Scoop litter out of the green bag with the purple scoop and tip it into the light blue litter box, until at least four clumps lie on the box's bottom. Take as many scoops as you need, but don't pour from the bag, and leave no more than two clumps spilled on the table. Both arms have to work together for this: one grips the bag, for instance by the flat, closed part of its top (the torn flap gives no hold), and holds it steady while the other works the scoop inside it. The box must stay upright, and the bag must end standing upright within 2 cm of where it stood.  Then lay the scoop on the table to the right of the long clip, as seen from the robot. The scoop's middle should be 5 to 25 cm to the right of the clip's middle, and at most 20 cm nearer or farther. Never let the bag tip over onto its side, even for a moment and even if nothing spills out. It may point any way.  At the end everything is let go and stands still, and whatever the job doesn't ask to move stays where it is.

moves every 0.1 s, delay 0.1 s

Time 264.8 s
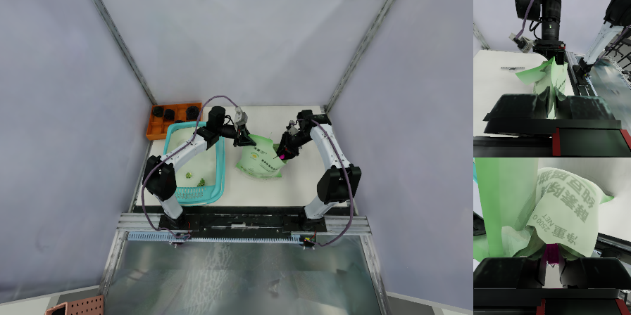C561 R540689351438579494578560481021 L516676364597519483486484402010

R487503524519487505490 L507502505504498501491
R486502524516491505490 L507502505504498501491
R486502524514493505490 L507501505504498501491
R486502524513494505490 L507502505504498501491
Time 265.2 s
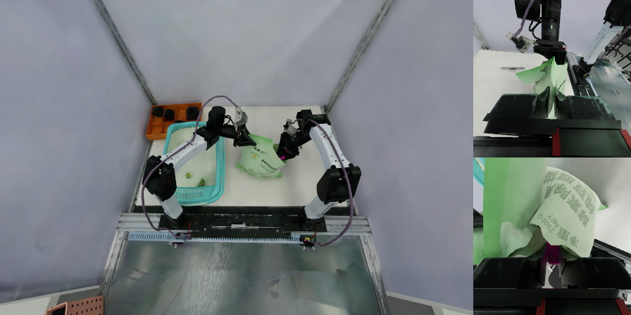C561 R541689350439579495579561492021 L516676364597519483486484402010

R486501524513494505490 L507502505504498501491
R486501524513495505490 L507502505504498501491
R486501524512495505490 L507502505504498501491
R486501524512495505490 L507502505504498501491
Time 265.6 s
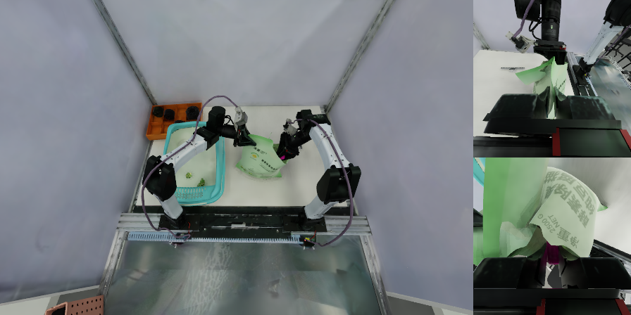C561 R541690351439579494579561494021 L516676364597519483486484402010

R486501524512495505490 L507501505504498501491
R486501524512495505490 L507501505504498501491
R486501524512495505490 L507502505504498501491
R486501524512495505490 L507501505504498501491
R500500500500500500490 L507502505504498501491
L507502505504498501491
L507501505504498501491
R499500502 L507501505504498501491
R499500503 L507502505504498501491
R499500503 L507502505504498500491
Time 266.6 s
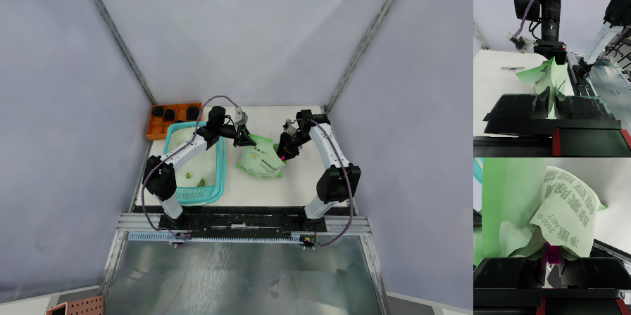C561 R541690350439579494579560493021 L516676364597519483486484402010

R499500503 L507502505504498500491
R499499506499507500490 L507502505504498501491
R499497509497513499490 L507502505504498500491
R500495512495521499490 L507502505504498500491
R500493516494527498490 L507502505504498500491
R501492519494529498490 L507502505504498501491
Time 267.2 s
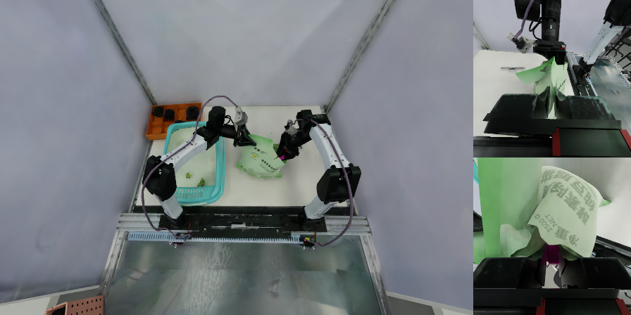C561 R540689350439579494578559482021 L516676364597519483486484402010

R501491522495530497490 L507502505504497501491
R503492523494532498490 L507501506504497501491
R506494525493535500490 L507501506504497501491
R508496527493535501490 L507502506504497501491
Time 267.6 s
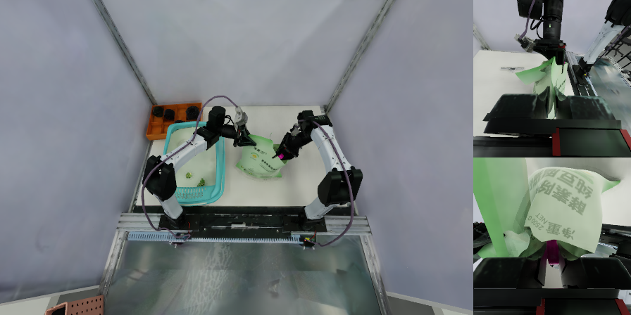C561 R539687350438579497571554454021 L516676364597519483486484402010

R509498528493534501490 L507502506504497501491
R507499527495528501490 L507501506504497501491
R505500523497523501490 L507502506503497501491
R504501519500518501490 L507501506503497501491
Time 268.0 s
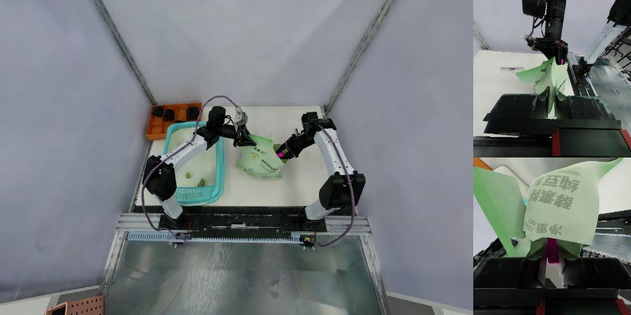C561 R539686353437578503554546430021 L516676364597519483486484402010

R502501515501514501490 L507502506504497501491
R501501514500514501490 L507502506504497501491
R500501515499515502490 L507502506504497501491
R500501516498516502490 L507502506504497501491
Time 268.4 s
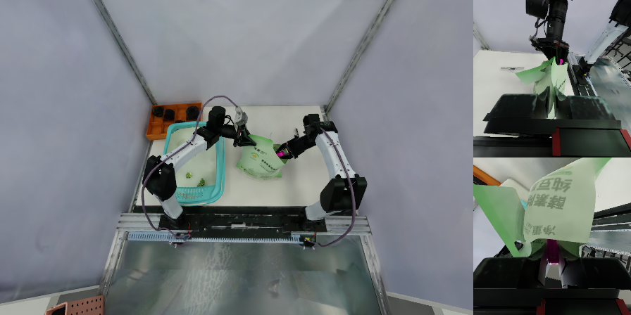C561 R539686353437577507543542420021 L516676364597519483486484402010

R500501516498515503490 L507501506504497501491
R499500516500512502490 L507501506504497501491
R498500515501508502490 L507501506503497501491
R497499513507498500490 L507501506503497501491
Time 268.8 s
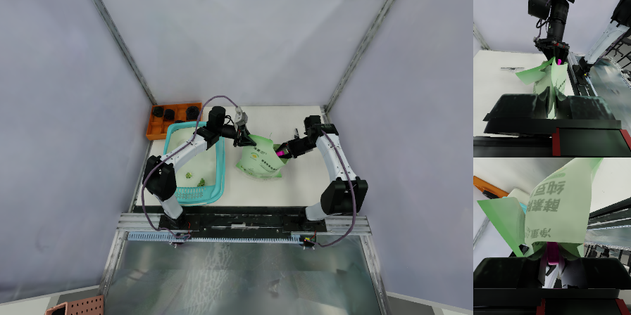C561 R540686355437577510532538413021 L516676364597519483486484402010

R496498510512489498490 L507501506504497501491
R495498509520475496490 L507502506504497501491
R494498509527462493490 L507502506504497501491
R495499507531457493490 L507502506504497501491
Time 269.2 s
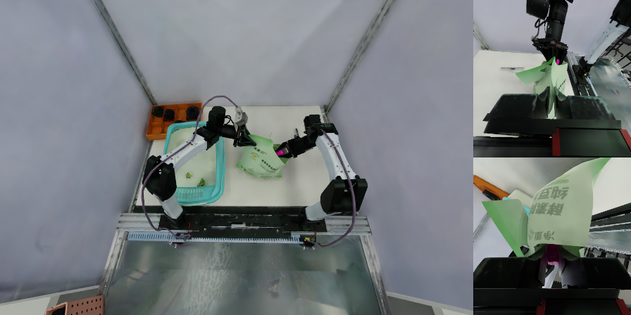C561 R540687356439578511539542418021 L516676364597519483486484402010

R497501502532456494490 L507502506503497501491
R499502500527466497490 L507501506504497501491
R499502500521474499490 L507502506504497501491
R496500503510489501490 L507502506504497501491
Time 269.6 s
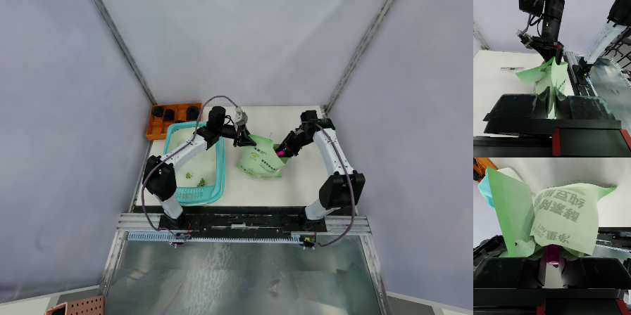C561 R540688356440580509565554447021 L516676364597519483486484402010

R493498505501500502490 L507501506504497501491
R489496508489515504490 L507502506503497501491
R487494511480527506490 L507502506503497501491
R487494511477534509490 L507502506504497501491
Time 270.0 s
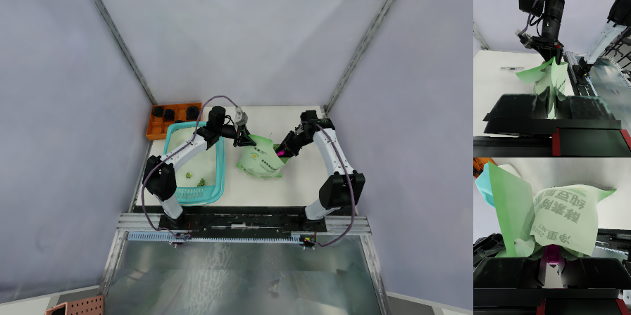C561 R540688356440580508564554445021 L516676364597519483486484402010

R488495511478536511490 L507501506504497501491
R489496510484529510490 L507501506504497501491
R490497510490521509490 L507502506504497501491
R490497513500505506490 L507502505504497501491
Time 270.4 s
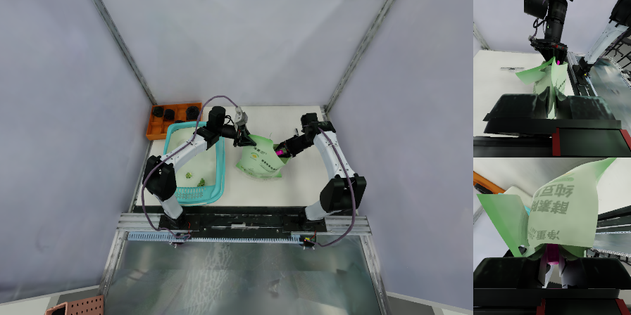C561 R538687356440579509540540417021 L516676364597519483486484402010

R490497513508493504490 L507501506504497501491
R491499511519477501490 L507502506504497501491
R491500510527464499490 L507501506504497501491
R493503506532459499490 L507502506503497501491
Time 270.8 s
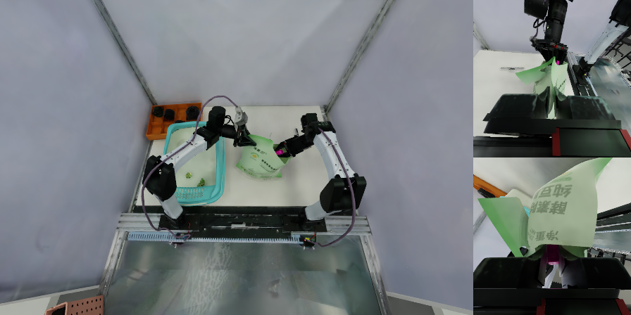C561 R539687356440579509542541419021 L516676364597519483486484402010

R495505502534457500490 L507502505503497501491
R494505500529465501490 L507501506504497501491
R494505501523472502490 L507502506504497501491
R493504502516481503490 L507501506504497501491
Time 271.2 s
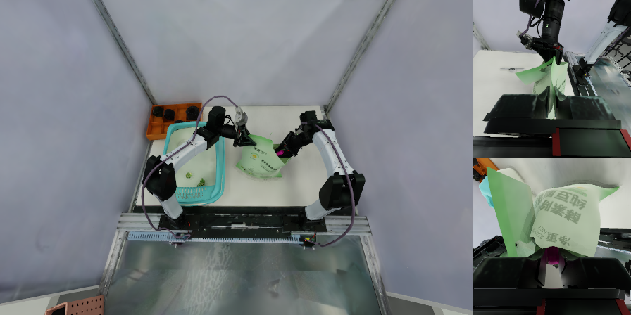C561 R540688356440579510564555447021 L516676364597519483486484402010

R492503501511485503490 L507502505504497501491
R491503501508488503490 L507502506504497501491
R491503501506491504490 L507502505504497501491
R491502501505492504490 L507501506504497500491
